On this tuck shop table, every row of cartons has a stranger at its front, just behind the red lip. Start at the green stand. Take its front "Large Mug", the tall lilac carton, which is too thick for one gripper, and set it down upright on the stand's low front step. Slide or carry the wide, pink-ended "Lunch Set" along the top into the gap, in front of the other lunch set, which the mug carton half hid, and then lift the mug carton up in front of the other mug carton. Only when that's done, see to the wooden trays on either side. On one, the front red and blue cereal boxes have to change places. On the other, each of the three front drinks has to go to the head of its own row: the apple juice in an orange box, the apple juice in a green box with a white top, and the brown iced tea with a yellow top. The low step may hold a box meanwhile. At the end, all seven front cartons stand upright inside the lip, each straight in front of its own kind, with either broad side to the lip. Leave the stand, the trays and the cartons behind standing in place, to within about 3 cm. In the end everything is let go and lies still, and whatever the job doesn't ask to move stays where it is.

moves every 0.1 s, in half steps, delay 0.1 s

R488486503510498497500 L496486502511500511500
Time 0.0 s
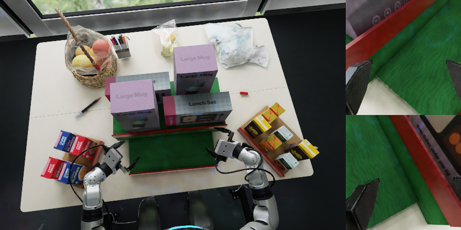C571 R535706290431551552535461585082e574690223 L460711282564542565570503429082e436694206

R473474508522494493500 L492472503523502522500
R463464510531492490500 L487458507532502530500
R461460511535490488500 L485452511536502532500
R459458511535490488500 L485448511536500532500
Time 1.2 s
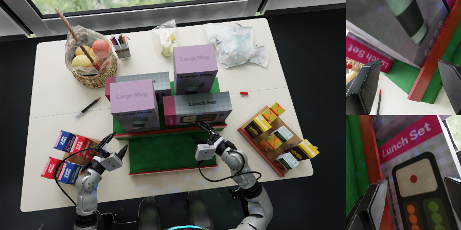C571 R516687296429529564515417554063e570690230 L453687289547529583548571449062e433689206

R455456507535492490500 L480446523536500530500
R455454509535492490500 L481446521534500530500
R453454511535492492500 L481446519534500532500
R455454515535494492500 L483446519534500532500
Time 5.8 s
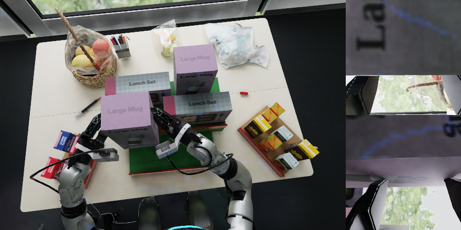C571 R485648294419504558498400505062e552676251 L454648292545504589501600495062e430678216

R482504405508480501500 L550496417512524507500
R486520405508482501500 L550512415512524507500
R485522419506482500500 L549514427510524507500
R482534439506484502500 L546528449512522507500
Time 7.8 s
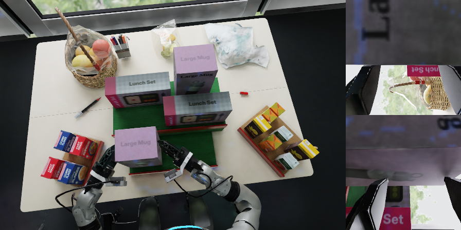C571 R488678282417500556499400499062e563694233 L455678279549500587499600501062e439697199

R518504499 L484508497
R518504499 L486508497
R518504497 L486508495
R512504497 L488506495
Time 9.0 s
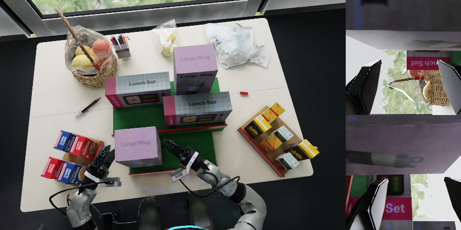C571 R492679282417501556500400501062e566693231 L450678278549500587500600500062e438696199

hold
hold
hold
hold
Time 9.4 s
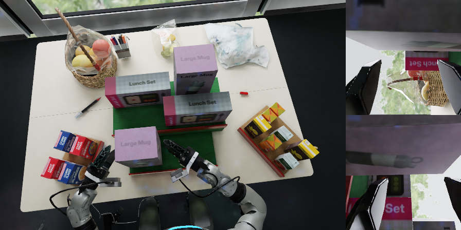C571 R492679282417501556500400501062e567693230 L451679278549500587501600499062e438696198

R530498502492510501500
R560496502482518503500
R558492502484518505500
R558484506486516505500
R565482512484518505500
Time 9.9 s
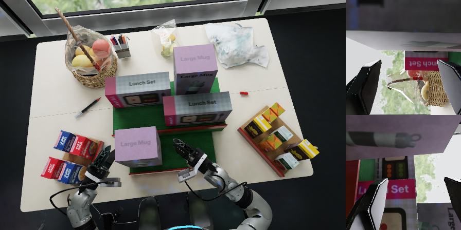C571 R502679282423505563502401510062e571692226 L451679278549500587501600499062e438696198

R579482517480520505500
R555486512486514505500
R555488514488514503500
R565490516486516501500
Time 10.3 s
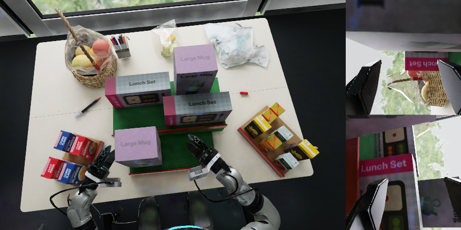C571 R513677284429510570505402520062e575689222 L451679278549500587501600499062e438696198

R581492521482520501500
R561492516488514501500
R563496518488516501500
R571500521486516499500
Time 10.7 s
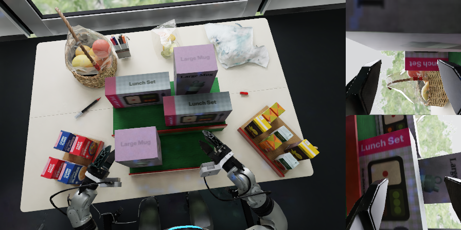C571 R525676287436517575508404528062e579686219 L451679278549500587501600499062e438696198

R584500526482520497500
R563498520486514499500
R563502520486514497500
R573510523486516495500
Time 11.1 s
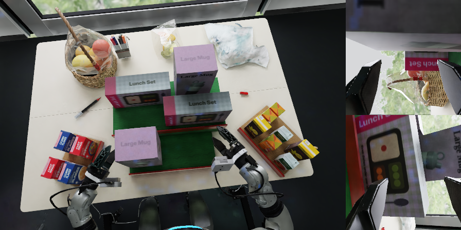C571 R536676290443525579509407536062e581683217 L451679278549500587501600499062e438696198

R586512526484520493500
R565508520488514495500
R563512522488512493500
R568520527489514491500
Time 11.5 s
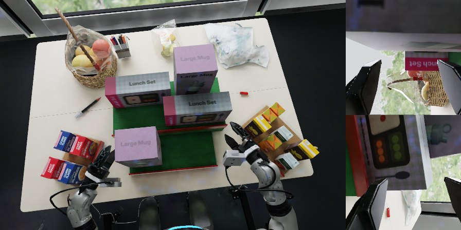C571 R547678293451533581509410543062e582680216 L451679278549500587501600499062e438696198

R582522532487516489500
R563516522490512493500
R554524532489512489500
R551532544487512483500
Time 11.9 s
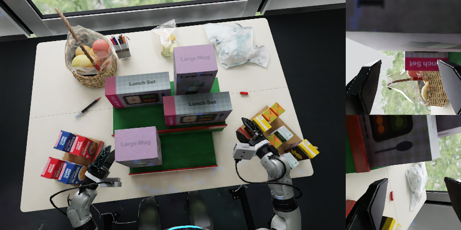C571 R558681298458540581509413548062e583678219 L451679278549500587501600499062e438696198

R557540550485514479500
R548540535487512483500
R526538530489510485500
R508530531491508485500
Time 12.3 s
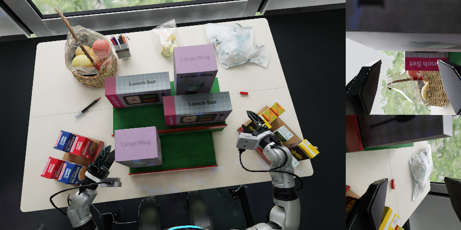C571 R564686305467549581503415553062e581676224 L451679278549500587501600499062e438696198

R502528532493506485500
R506526526493506487500
R509522523493506489500
R507516518495506492500
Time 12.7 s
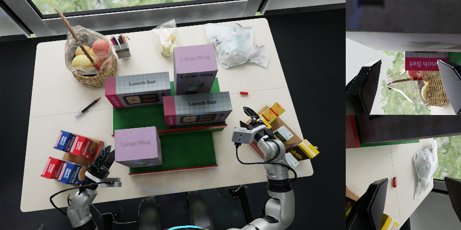C571 R563690310471554579499417556062e579676229 L451679278549500587501600499062e438696198

R507512516497506492500
R505510514497504492500
R505508516499504492500
R505508516498504494500
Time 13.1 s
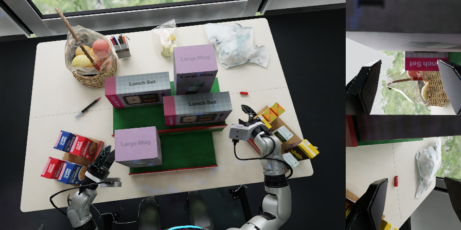C571 R562692312474556579497418558062e577677232 L451679278549500587501600499062e438696198

R505504510498504496500
R508500507
R506498504
R506496504
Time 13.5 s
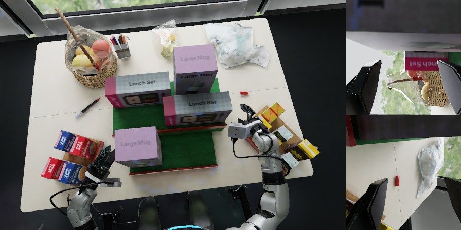C571 R562694313476558578496419559062e577677233 L451679278549500587501600499062e438696198

R504494502
R506494502
R504496502
R502496502
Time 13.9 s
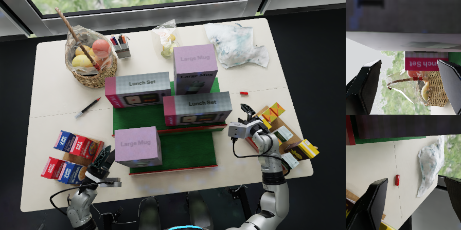C571 R563693313476558578496419558062e576677233 L451679278549500587501600499062e438696198

R504498500
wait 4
R473498514500494504500
R448500529499486508500
R434504524497482510500
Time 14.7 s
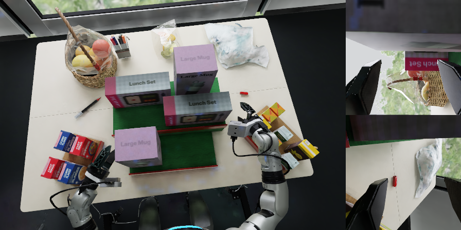C571 R559691316472555579497418557062e575677235 L451679278549500587501600499062e438696198

R439514510495482510500
R430512497495482512500
R416506494497480514500
R428502493499482512500
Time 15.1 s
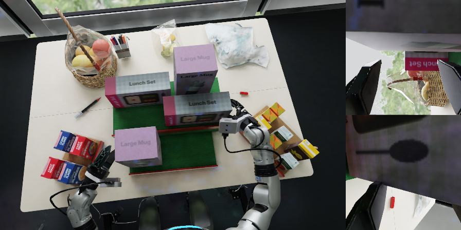C571 R549693318463555575497419558062e571678239 L451679278549500587501600499062e438696198

R418500491499482510500
R413498488499482510500
R415498488499484510500
R415498488499482510500
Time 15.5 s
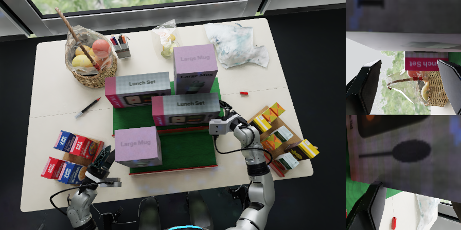C571 R537694316454553571496419558062e568680241 L451679278549500587501600499062e438696198

R411498488499480512500
R417496488499480512500
R415496486499480512500
R409496486499480512500
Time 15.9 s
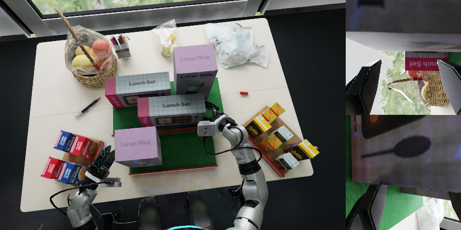C571 R525694315445551566496419559062e564682243 L451679278549500587501600499062e438696198

R415498486499482510500
R415498486499482510500
R413500486499482512500
R421498487499482512500
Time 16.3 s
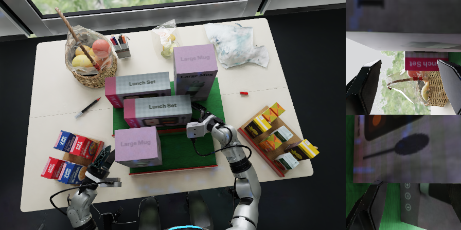C571 R511694314436547561496419559062e558683245 L451679278549500587501600499062e438696198

R423498487501484508500
R423498487499484508500
R439498488500488506500
R466498492502492502500
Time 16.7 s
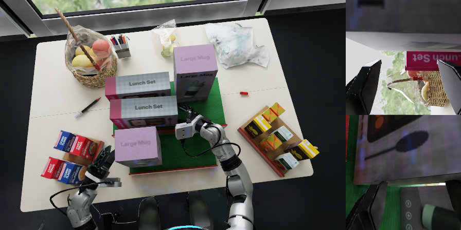C571 R501694313430544556496419559062e555684246 L451679278549500587501600499062e438696198

R498492476516492505500
R513488459527490510500
R506476442539486513500
R492460443543486513500
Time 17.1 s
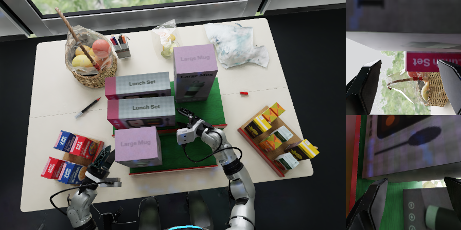C571 R504694308427536559498413550062e558687242 L451679278549500587501600499062e438696198

R476454436545486513500
R471452430543486511500
R469452426542486509500
R471456430536488506500
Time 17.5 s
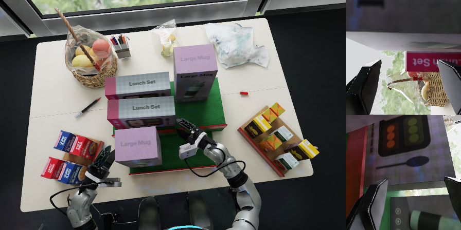C571 R501688297422516560500404526062e563692235 L451679278549500587501600499062e438696198

R474464438530490504500
R482476463518494503500
R486482469514494501500
R486488469512494501500
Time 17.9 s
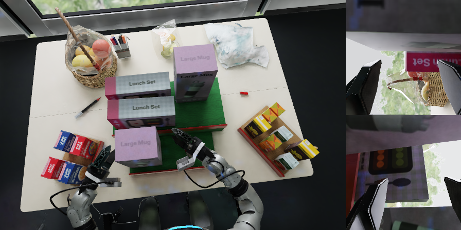C571 R498682290419507559501401512062e564694231 L451679278549500587501600499062e438696198

R486490465510494501500
R488492469508496501500
R488494473508496501500
R489494477506496500500
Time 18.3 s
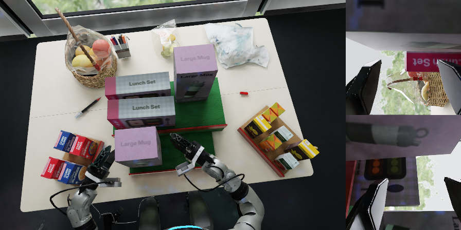C571 R497680286418503557500400505062e565695229 L451679278549500587501600499062e438696198

R489496477506496500500
R489496477506496500500
R489498479504496500500
R491500483
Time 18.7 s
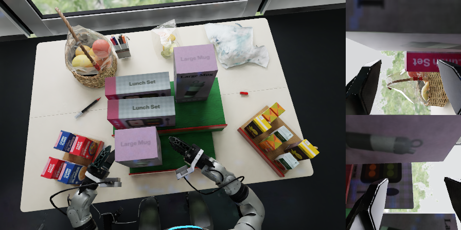C571 R496679283417501556500400501062e565695229 L451679278549500587501600499062e438696198

R493504487
R495506492
R495506492
R494506494
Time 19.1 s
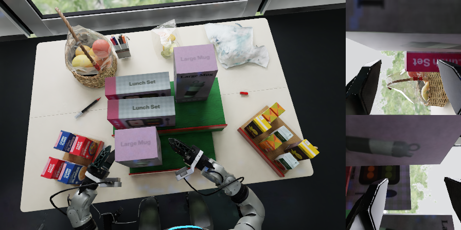C571 R496678283417501556500400500062e565695228 L451679278549500587501600499062e438696198

R494506494
R496504494
R496502496
hold
hold
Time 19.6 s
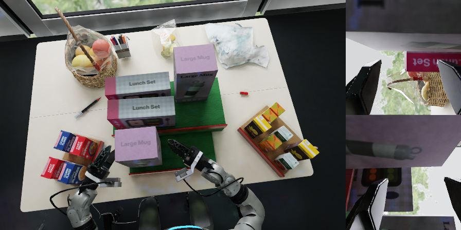C571 R495679282417501555500400501062e565696228 L451679278549500587501600499062e438696198

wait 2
R480500499 L496500502
R460500499 L494500502
R448500497 L512500505
R450504499 L534498506
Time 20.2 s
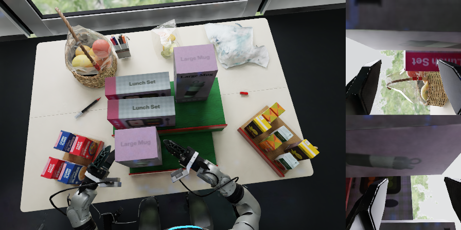C571 R490678281416500555501400501062e561697230 L451679278549500587501600499062e438696198

R459504489500496498500 L546494501502504502500
R467502482502492498500 L544494497504510506500
R468500470502486500500 L541494493504514506500
R466498464502482500500 L547492489506518506500
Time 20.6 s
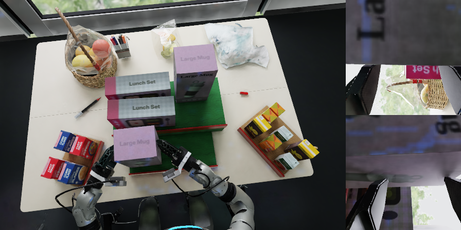C571 R486678282418500557501400501062e557698232 L455679279549500587501600499062e439697199

R472468466502482500500 L545464487506518506500
R478442468502482498500 L545436487506518506500
R506420470502482500500 L569412487508522503500
R530412472506480504500 L593404486512526501500
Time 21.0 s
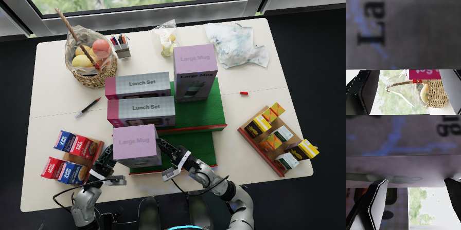C571 R487672282418502557499400503062e559695234 L456672279549504587499600496062e437695201

R548430475504480502500 L607426485510532501500
R552448475504482502500 L611444485508536501500
R548460475504482502500 L605458485508536501500
R548462477506488502500 L605460485508534501500
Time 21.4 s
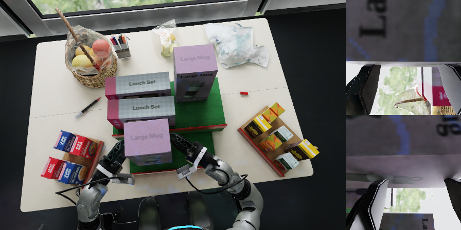C571 R500663283417502556499400502062e566690234 L470663281558503581500600496062e435692208

R552462477506492502500 L607460483508534501500
R547464479506494502500 L605464483508534501500
R549464479506498500500 L605464483508530501500
R549464479506500500500 L607464483508528501500
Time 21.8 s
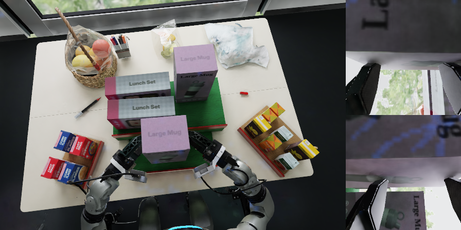C571 R513659284421501561500400502062e572687230 L483658282567503575501600495062e437690217

R547466481506502498500 L604466481508524503500
R543464481506502498500 L601466483508518503500
R545464483506504498500 L605466485508514503500
R543466485506506498500 L603468485508512503500
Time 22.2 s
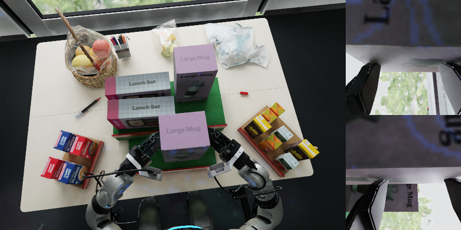C571 R527654286429502571500400503062e576685226 L496654283570504572500600495062e441686228

R536466498508502497500 L598470499508516503500
R529466514508498497500 L596470510510518503500
R523468518508494497500 L589472518510520503500
R500476532508490499500 L570476531510516503500
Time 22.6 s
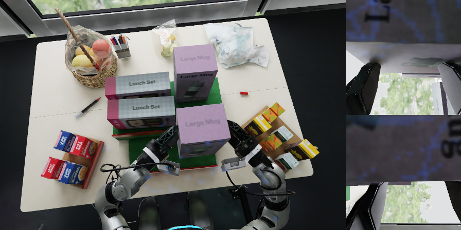C571 R538650291438502578500400503062e578681227 L508650288571504570501600494062e448682237

R479480545508488499500 L557478544510514503500
R467484540508486499500 L548482537512514503500
R457488541508486497500 L542486537512514505500
R445488546510484499500 L540484539512514505500
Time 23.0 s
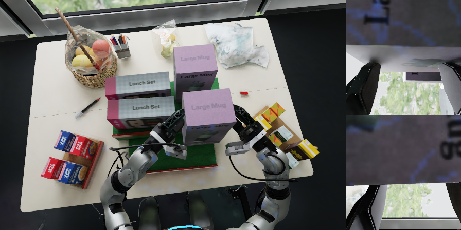C571 R540649302440503580501400505062e576678233 L509649300569504572501600494062e452678242

R443486542510484499500 L540480531512514503500
R443490538510484499500 L546482525512518503500
R441488538512482497500 L551480521512518503500
R439486538512482499500 L555478524514518503500
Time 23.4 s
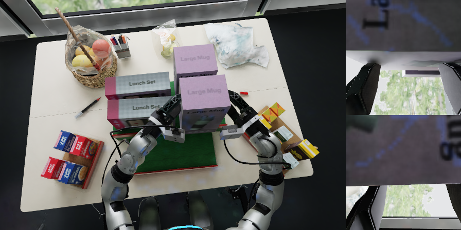C571 R538650314443504582501400505062e571675240 L507650311566504575500600494062e454674245

R437488536512482497500 L559482520514520501500
R439506516512480499500 L562500504514522501500
R442522500512478499500 L563514486514524503500
R443528484512476501500 L566520468514526503500
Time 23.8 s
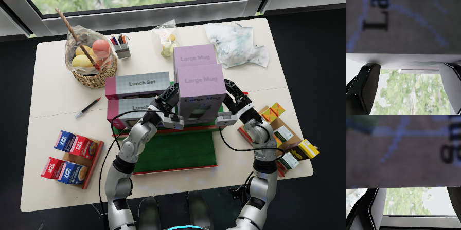C571 R537655322444504583500400505062e567674244 L506655320564505577500600494062e457673246

R443530478512476501500 L567520464514526501500
R443528476512476501500 L567520460514524499500
R444524474514476501500 L567516460516524499500
R465508482510484501500 L544502473512516501500
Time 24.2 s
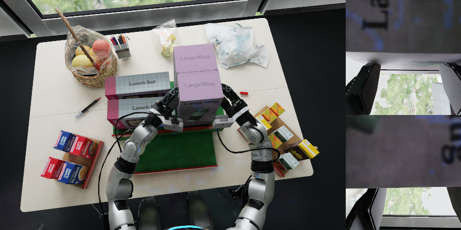C571 R537662322444501583501400502062e568677242 L506662319564501577502600497062e457677245

R487506489504494500500 L521500487506508504500
R504506496500498498500 L502500494502504506500
R518506499498502498500 L488502499502500506500
R514508501 L492502499
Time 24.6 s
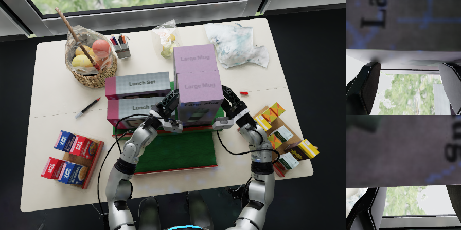C571 R538663322444500583501400500062e568678242 L505663319565501576501600498062e456678244

R520502501 L486496499
R530494504 L476486500
R524488502 L480484501
R524464502 L482462501
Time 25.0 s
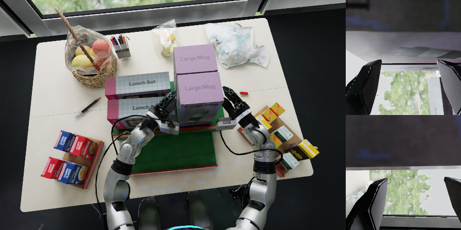C571 R541666322444503583499400503062e569677242 L502665318566503575499600497062e454677243

R526444502 L480442499
R522452501 L484448499
R512474499 L494464500
R506484498 L502478500
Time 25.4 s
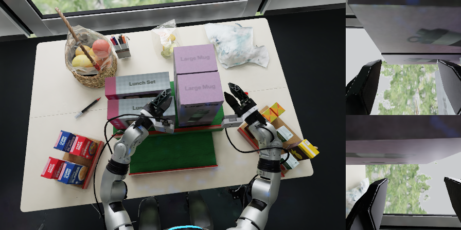C571 R543661322444503583499400503062e569674243 L499661318566503575499600497062e452676243

R506482498 L500478500
R506482498 L500478500
R504482498 L502478500
R504486498 L500484500
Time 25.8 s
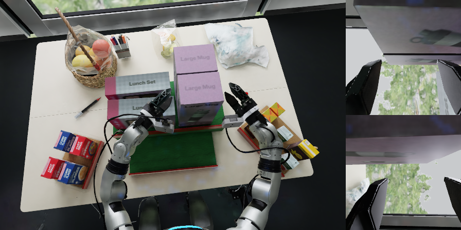C571 R544660322444502583499400502062e569673243 L500659318566502575499600498062e453675244

R502490498 L500490500
R500494498 L500496500
hold
hold
